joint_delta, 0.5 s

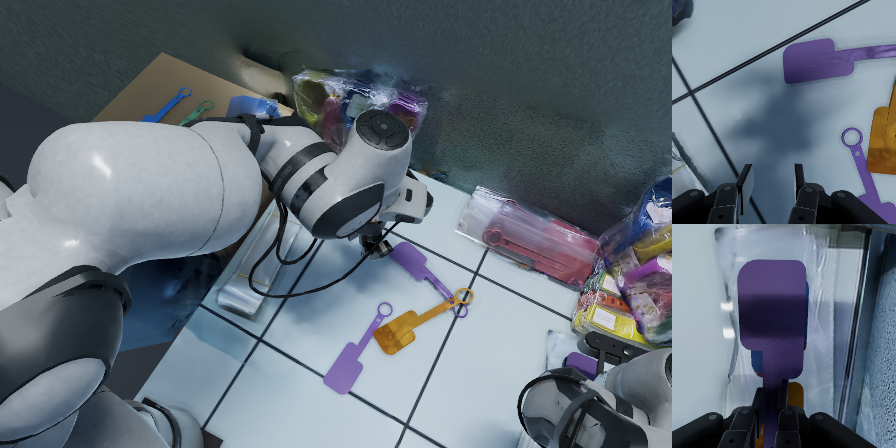R joints -3 -5 -14 -163 -8 160 -12, 357 -364 57, 4 -4 -100, 4 -100 4, 15. L joints -8 1 -13 -138 5 139 5, 462 94 133, 2 4 -100, -50 -86 -5, 38. Camera 84 -38 954, 43 20 -88, 43 -90 0

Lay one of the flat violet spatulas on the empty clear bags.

R497535497507496523494489 L450590468534511549436499
